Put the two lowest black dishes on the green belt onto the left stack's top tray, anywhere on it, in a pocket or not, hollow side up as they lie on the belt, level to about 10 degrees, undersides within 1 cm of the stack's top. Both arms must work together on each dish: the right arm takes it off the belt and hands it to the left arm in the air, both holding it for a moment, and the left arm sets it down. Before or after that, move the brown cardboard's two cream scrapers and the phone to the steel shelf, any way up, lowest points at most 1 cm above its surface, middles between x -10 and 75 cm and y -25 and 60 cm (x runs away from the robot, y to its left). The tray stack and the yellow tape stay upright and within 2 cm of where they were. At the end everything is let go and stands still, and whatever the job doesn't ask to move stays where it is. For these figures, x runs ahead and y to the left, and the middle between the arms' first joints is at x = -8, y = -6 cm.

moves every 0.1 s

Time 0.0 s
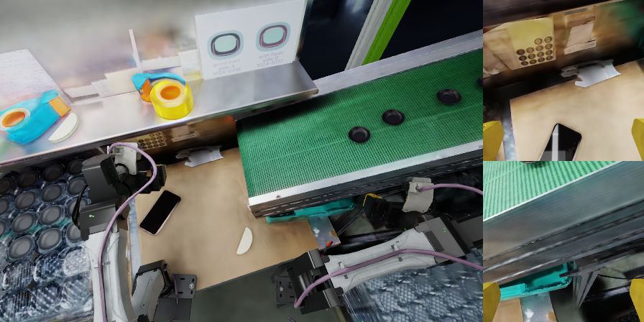C558 R596659322500555584600505496094 L429660347504557582600497497094

R496486498500500498486 L500513499497503501500
R492471496500499495486 L499526498495505501500
R490463495500499494492 L500533497493507501500
R487460500500497494500 L501538497492509501500
R485464505498496496500 L503538497493511502500
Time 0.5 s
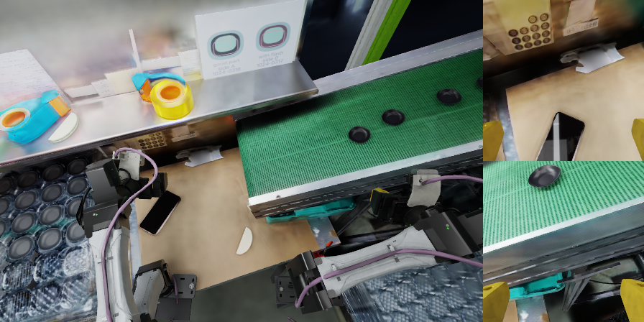C558 R595646322505553584600495497081 L428671345506564577600498493094

R486472507498496498500 L504534497494511501500
R486477515498495498500 L503536496493512502500
R488481520497495499500 L502536497494512502500
R492484520497496499500 L503532497495511502500
R497489527497496498500 L503534496494511501500
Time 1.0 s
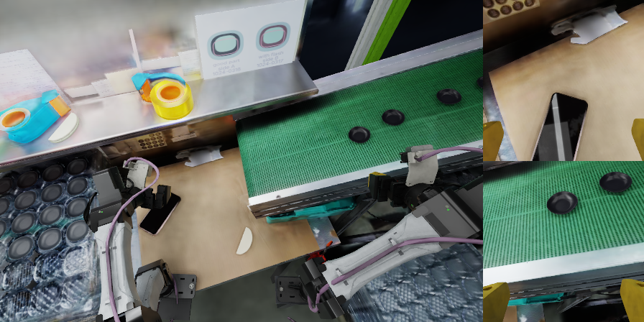C558 R590637330500555583599489507081 L428686343512572568599499483094

R499494533497496498500 L503534496495512501500
R500495535498496497500 L502532496495511501500
R504498538498497496500 L503534494494512501500
R505500540499497495500 L503532494495512501500
R505501542499496494500 L503533494495511501500
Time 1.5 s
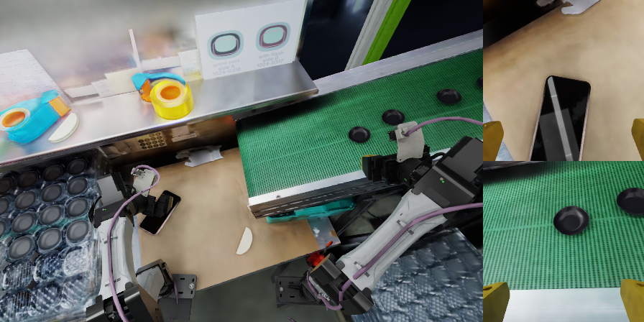C558 R589638344492560580598488519081 L427700341517578560596500473094

R507506542500496493500 L503536492495512501500
R507508540500497493500 L503534492495512501500
R506509537500497493500 L502531492496511501500
R506506528501498494500 L503521495498509500500
R507508522501499494500 L503518495498508500500
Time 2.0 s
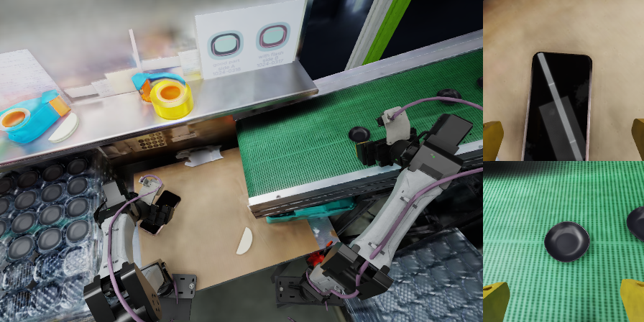C558 R590643357490563577595483525081 L426712338520583552593501463094

R507507517501499495500 L503516495498507499500
R505510516501497495500 L504517494498506498500
R505511515500497496500 L505515493498506498500
R504511513500497496500 L505512494498505498500
R502509512500497496500 L505510495498505498500
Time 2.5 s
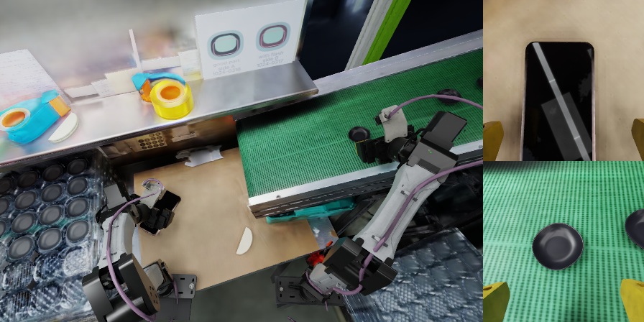C558 R592647361491563577594481527081 L426717337521585549591502458094

R502507511501497496500 L505511495498504497500
R502508511501497496500 L505511494498504497500
R502509511500497497500 L506512493497504497500
R501507510500497497500 L506509494498503497500
R501504508500498498500 L506506495498502497500
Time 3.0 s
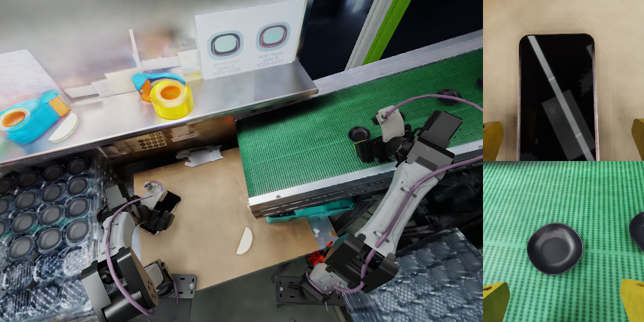C558 R593650363491564576593479529081 L425720337522586547589502455094

R500502506 L506504495498502497500
R500500505 L506503495498502496500
R499500505 L506503495498502496500
R499500505 L506503495498501496500
R500500504 L506502496499501496500
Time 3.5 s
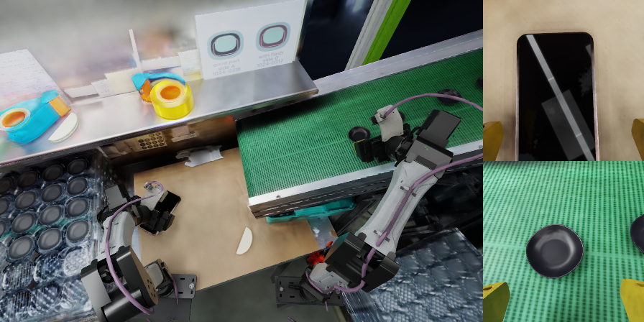C558 R593650364491564576593478530081 L425720337523585547589501454094

R501500502 L505502496499501497500
L504502496
L503501497
L502501498
hold
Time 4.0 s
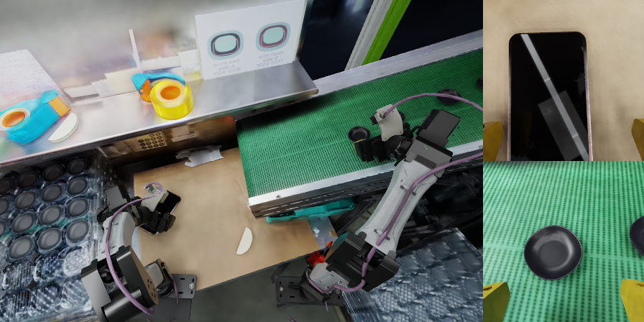C558 R593650365491564576592477531081 L427721336525585546589499454094

hold
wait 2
R494508510 L500496507502499499500
R488516520501500500500 L500494513504499499500
R489526523 L498491516505499498500
R494527519 L494489519506498498500
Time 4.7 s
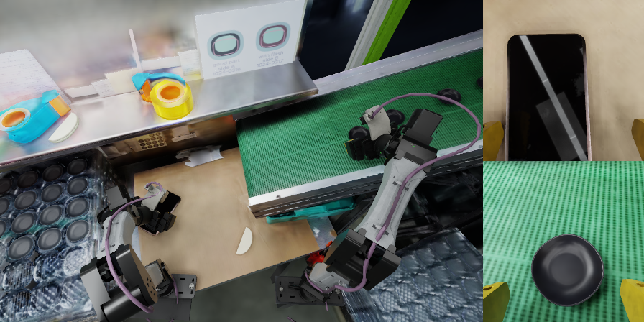C558 R589657370488565575592478534081 L427721336527585546589497454094

R502513511503503499500 L492490519507498498500
R504501506503503499500 L491490520508498499500
R502496502503502499500 L491495517507498500500
R501497500 L492499514506499500500
R500498499 L494504511504499501500
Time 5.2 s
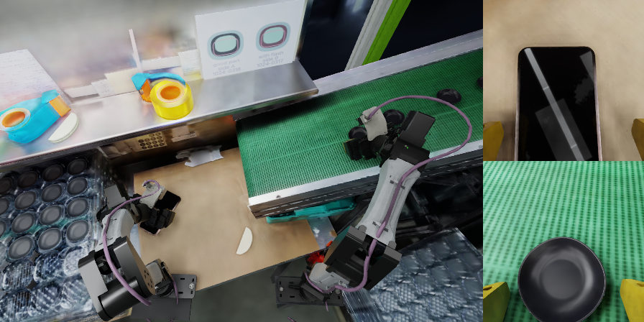C558 R590660372490564576591476532081 L426721340528582550589497455094

R499498498 L496507509503499501500
R499498498 L497512506
R499498498 L498513506
R499498498 L497512506
R499498498 L497506507503499501500
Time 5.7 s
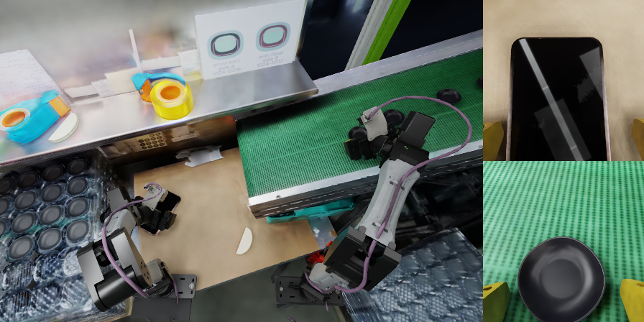C558 R590659372491564577592476531081 L426727340528582550589497455094

R499498499 L496504507503499501500
L497504507503499501500
L498506505
L498507505
L498507505
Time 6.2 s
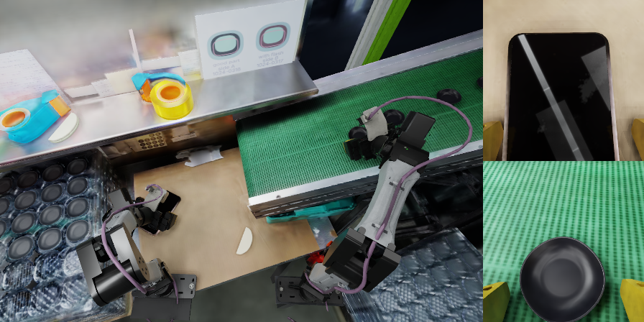C558 R590659372491563577592476531081 L426729340528582551589498455094

L498505505
L499505502
L500504500
L500504499
L500504499
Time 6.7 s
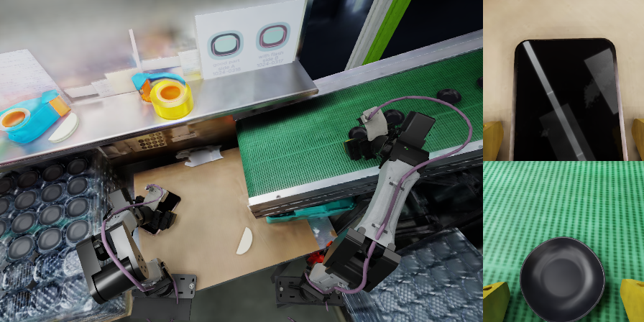C558 R590659372491563577592476531081 L425729342527580553589500454094

L500504499
L500504498
L500504498
L500503497
L500503497
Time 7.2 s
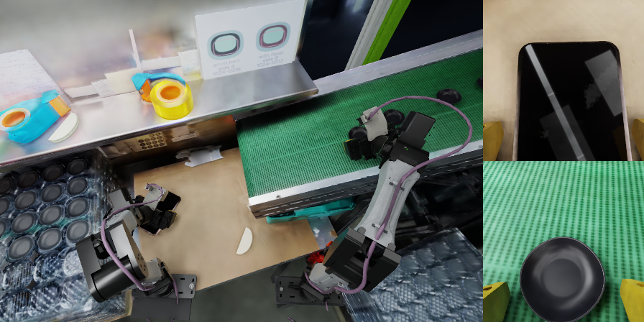C558 R590659372491563577592476531081 L425729343527579554589500455094

L500503497
L501503497
R500500500500500501494 L500503497498500500494
R500500500500500501494 L500503497498500500494
R500500500500500501488 L500503496498500500488
R500500500500500500488 L502503496498500499488
R500500500500500500488 L502503496498500499488
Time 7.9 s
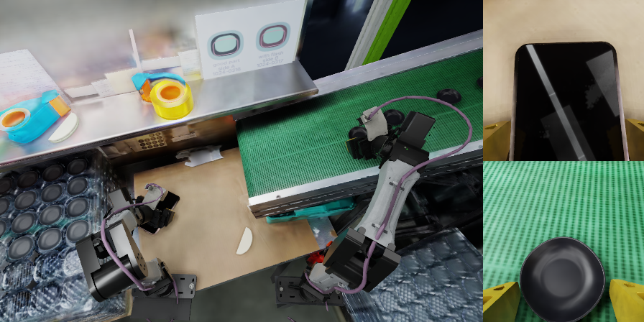C558 R590659372491563577592476531063 L424729343527579555589501455079

R500500500500500500488 L503503495498500499488
R500500500500500500488 L503503495498500499488
R500500500500500500488 L503503495498500499494
R500500500500500500488 L502503495498500499494
R500500500500500500494 L502503495498500499494
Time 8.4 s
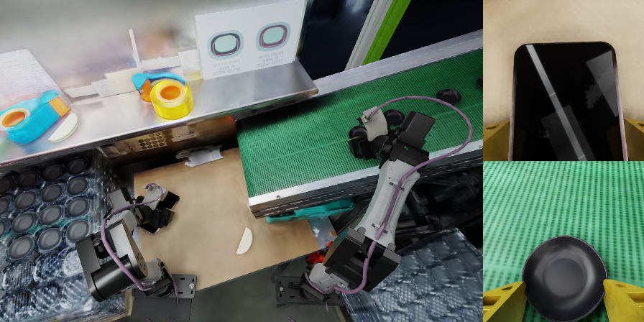C558 R590659372491563577592476531055 L424729343526579555590501455078

R500500500500500500494 L503503495498500499504
R500500500500500500494 L503502495
R500500500500500500504 L502503495
L502503495
L503502495
L503502495
L503503495
L502503495
L502503495
L501489498499500500500
L499476500500500500500
L499458501
L497442505
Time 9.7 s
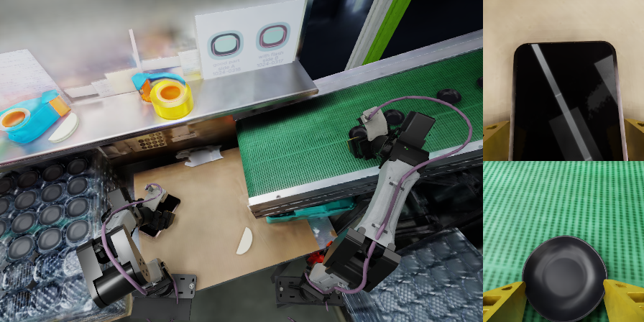C558 R590659372491563577592476531055 L426727339529583548590494456078

L493447513507500503500
L493459516509501504500
L495476513508501503500
L495480513508501503500
L492478517510501505500
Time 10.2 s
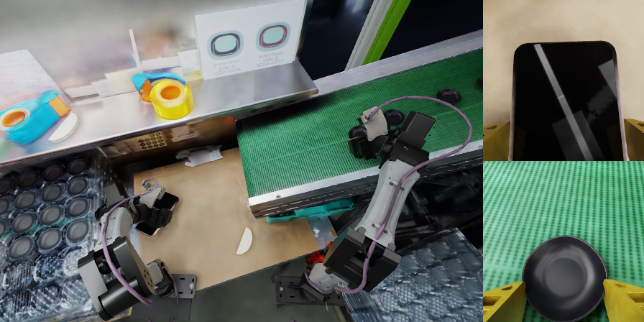C558 R590659372491563577592476531055 L426720338529584546590492457078

L491477519511501505500
L491478519511501505500
L493481517510501504500
L496489511507501503500
L499495506504501501500
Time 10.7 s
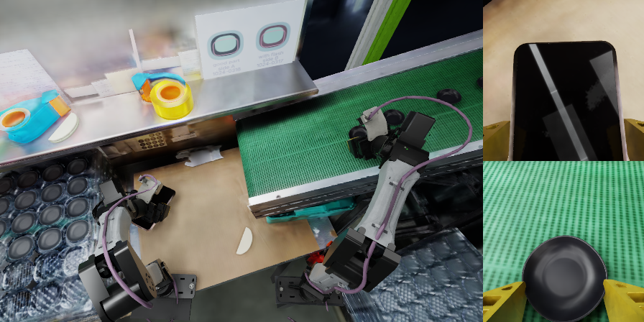C558 R590659372491563577592476531055 L424715342525581553590500457078

L501498502
L502499501
L502499501
hold
hold
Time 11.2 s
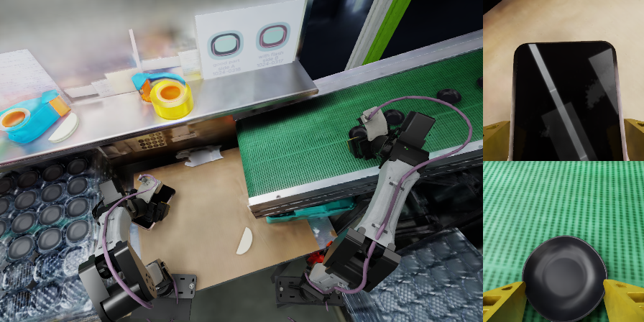C558 R590659372491563577592476531055 L424715343526580554590501457078

hold
R496494499 L501486497500498500500
R492488498500498500500 L501471495500496500500
R490484498 L502463494499494500500
R485484495500496500500 L502459492498493499500
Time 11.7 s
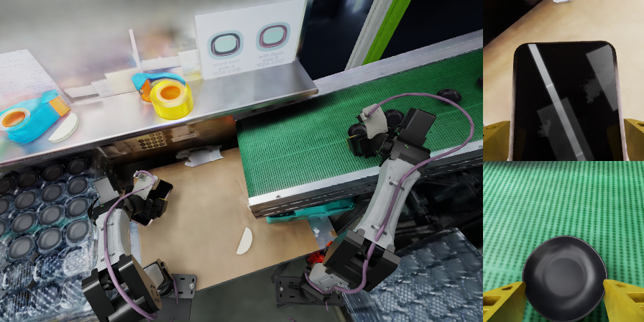C558 R588655372490563577591475532055 L424705344523577559591504459078

R479490493498494501500 L505464486495492498500
R474493491497492502500 L506466482493491497500
R478493492498493502500 L504477483493492498500
R475493489499491502500 L503477483493492499500
R470495487499489501500 L503476483493491499500
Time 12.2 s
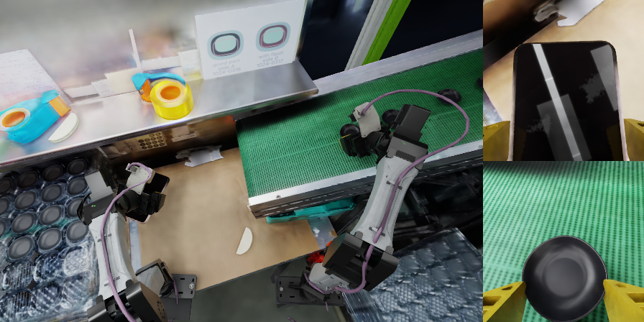C558 R581654370483566574590480539055 L426689341521576561594502465078

R463494485499486501500 L503468482494491499500
R469493486499488501500 L501473486495492500500
R469494486499488501500 L500474485495491500500
R469495485499488502500 L501475484494491500500
R463495484499486502500 L502468483495490500500
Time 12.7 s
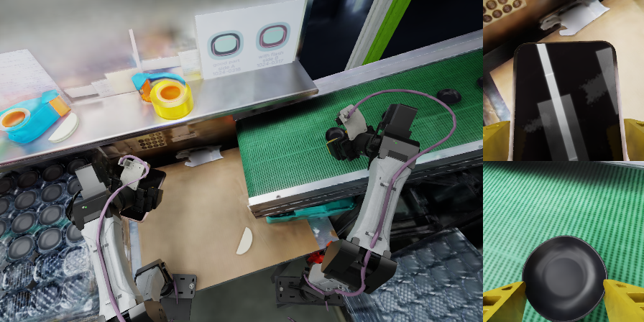C558 R570654367473567569585483550055 L428677338518576562596501471078

R470494485500488501500 L500473486496492501500
R470495485500488501500 L500473486496491501500
R469497484499488502500 L499474486495490501500
R465497483499486502500 L500468486496490501500
R471497485499488502500 L497476489496491501500
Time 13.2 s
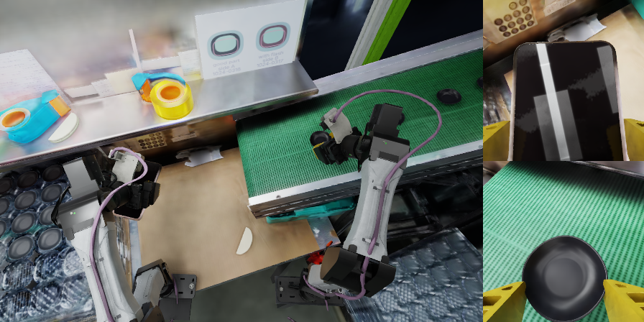C558 R557653363461568562576486563055 L430658333512573567598503478078

R471499484499488502500 L496478490496490500500
R469499483499487502500 L495478490495489500500
R464499481499485503500 L495470491497489501500
R461500478498484503500 L493465494498488501500
R459502476497483503500 L491465496498486501500
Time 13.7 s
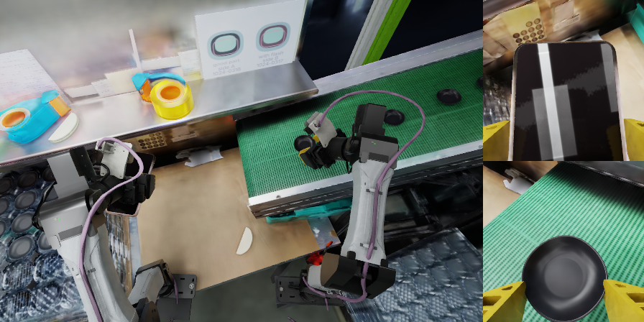C558 R545652358450568554566489575055 L432642331508571570599504486078

R465504478497485503500 L490474498497487500500
R464505477497484504500 L486476504497486500500
R463505475497483504500 L482477511497485500500
R468504479497485503500 L483483513496487500500
R469503478497485503500 L480487522497487501500
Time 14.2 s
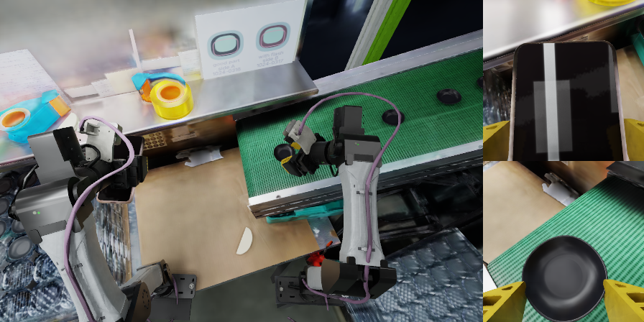C558 R531653352439568541551493586055 L430629334502569573600502496078

R470503478498485503500 L476491528496487501500
R470503478498485504500 L476489530497487501500
R471504478498485504500 L474492536498487501500
R473503478498486504500 L474499539498487501500
R472503478498486503500 L473502542497487501500
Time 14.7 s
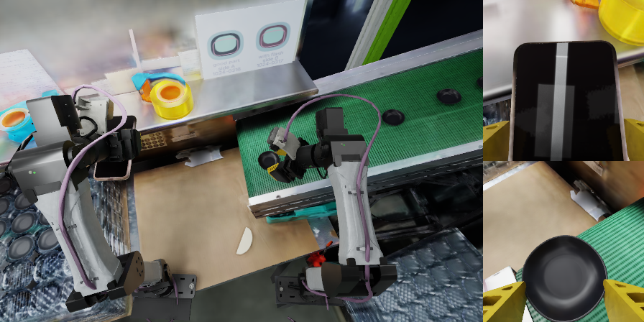C558 R520654346432567529535496593055 L425625346497570571600499506078

R479502481498489503500 L476502534498488502500
R479502481498488503500 L475503536499488503500
R479503480498488503500 L475507537499488503500
R474504477497486503500 L472507544500488503500
R480504481497489503500 L475506539500490503500
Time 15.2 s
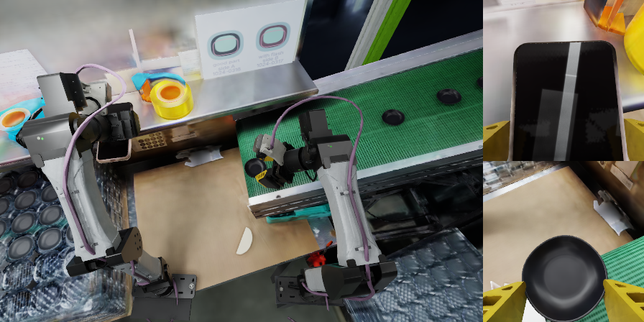C558 R510654341427566518522497598055 L420627359492573568599497514078

R479505481497488503500 L476510538500490503500
R479506481497487503500 L477510533500490504500
R477507479497486503500 L478510532500491504500
R482506483497489503500 L480510529500492504500
R485508486496491503500 L482509523499493504500
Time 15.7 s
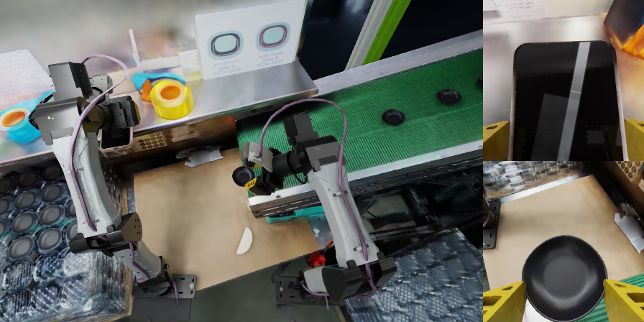C558 R503655335424565508509498600055 L416632369490574566598497519078

R487508487497491502500 L485508517499493504500
R487507488497491502500 L486507513499494504500
R488507490497492502500 L487507512499494504500
R490507491497493502500 L487508512499495504500
R491507491497494502500 L486510513498495504500
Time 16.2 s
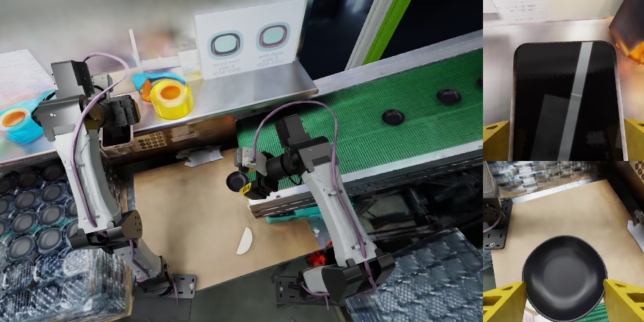C558 R499656332423564501501499600055 L416633371489575566598496520078

R491507491497494502500 L486512513497495504500
R490506492498493502500 L486513513497495503500
R492505494498494502500 L487512512497495504500
R494505496498496502500 L487510510498495504500
R496504497498497502500 L487509509498495504500
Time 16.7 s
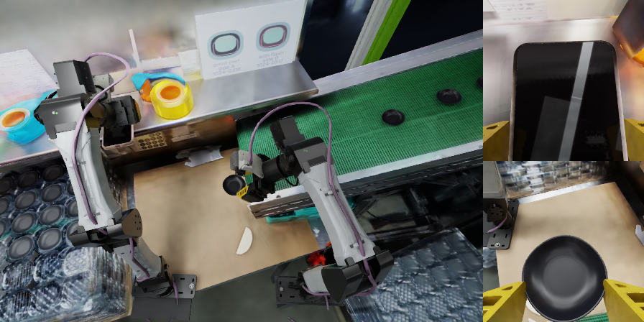C558 R497657330423564498497500600055 L415634372489576565598496521078

R497504497498497502500 L488508509498495504500
R497504497498497502500 L488506508499495504500
R498504497498498502500 L488506508499495504500
R498504498 L489506508499496504500
R498502499 L492505506499497503500
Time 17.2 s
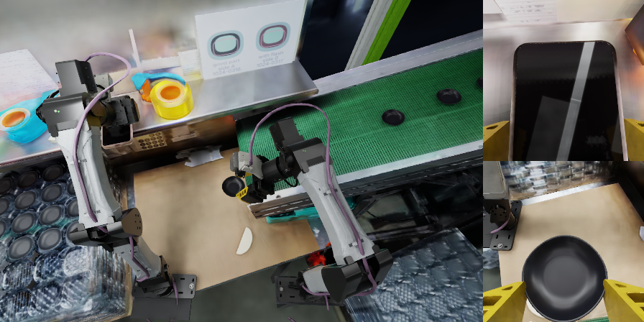C558 R496658330422562496496501600055 L413636374485576564597499524078

L495504504
L498501501
hold
L501500498
L502500498
L502500498
L501500498
L501500498
L501500499
L501500499
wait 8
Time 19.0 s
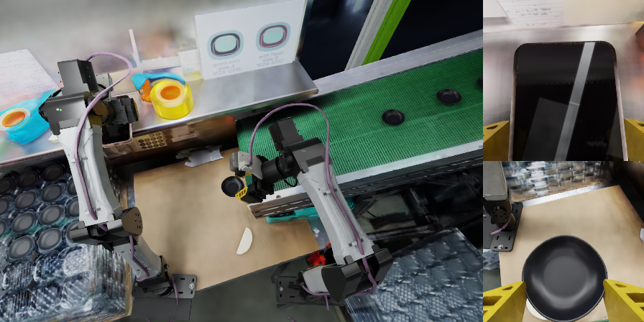C558 R496658330421562495495501600055 L412636375483575563597501525078

L501500499500500499517
L501500499500500499517
L501500499500500499512
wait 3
L503487493503501501500
L504474488506502503500
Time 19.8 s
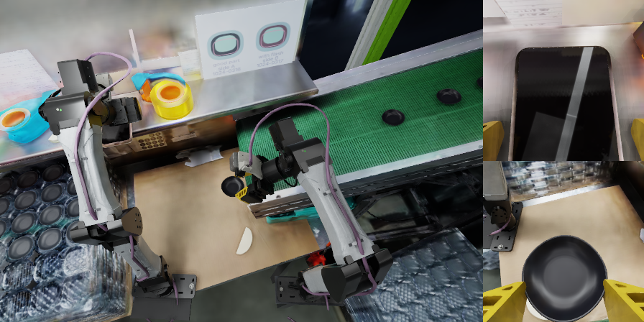C558 R496658330421562495495501600055 L412635374483575564597500525094

L514469480508509503500
L523471473507515502500
L531485471503522501500
L535495474501526501500
L535506478499528500500
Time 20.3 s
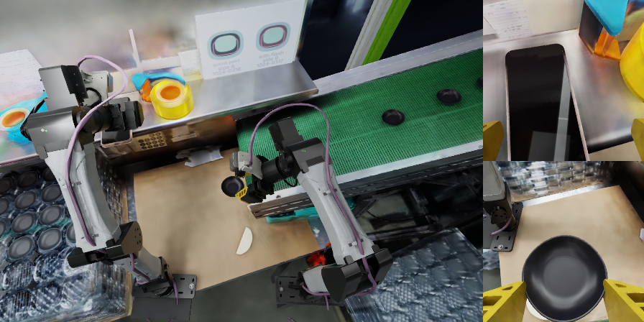C558 R496658330421562495495501600055 L421625364496567574600499506094

L535509480499529500500
L535509480500530500500
L537507479501531500500
L537509479502531500500
L538511478502531499500
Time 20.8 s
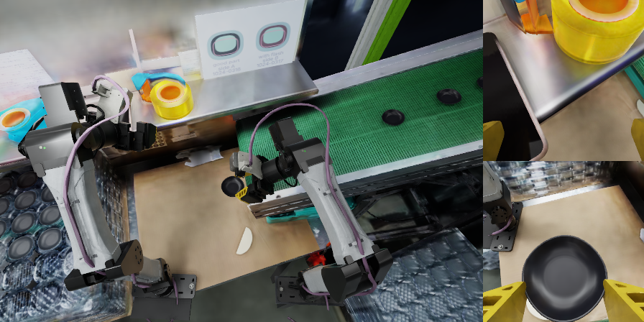C558 R496658330421562495495501600055 L434627355522567571596498472094

L537514479502531499500
L537514479503531498500
L536516480503531498500
L536517480503531497500
L536519480503531497500
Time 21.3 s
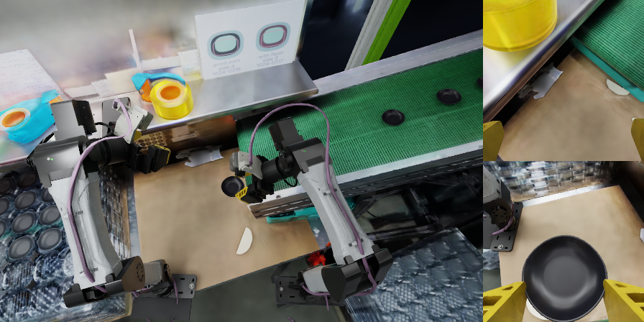C558 R496658330421562495495501600055 L445633347546564561581497441094

L537520480503531496500
L537522480503531496500
L538522480504531495500
L537523479504531494500
L537523479504531493500
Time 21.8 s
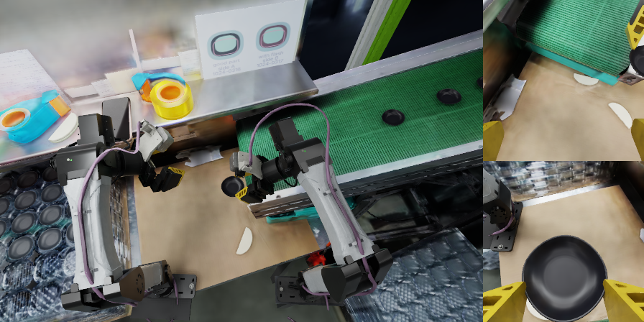C558 R496658330421562495495501600055 L458644340567561542555496417094

L538523480504530493500
L539523479504530492500
L540521480505528492500
L539519481505526491500
L538515484505522492500
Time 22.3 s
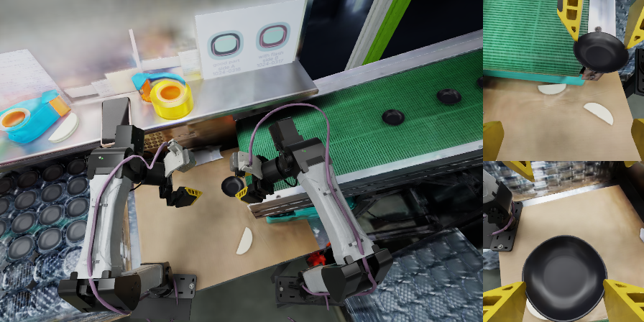C558 R496658330422562495495501600055 L472655333581556517523496403094

L536512487505519492500
L531507492504513493500
L526503495503509493500
L522500498501505494500
L520499498499503495500
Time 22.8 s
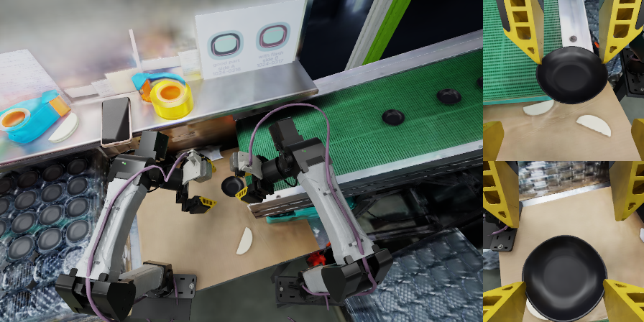C558 R496658330422562495495501600055 L483658329585552507507500400094

L518499499498502496500
L516500499497501496500
L510500500497500497500
L509501500497499498500
L509501500497500499500
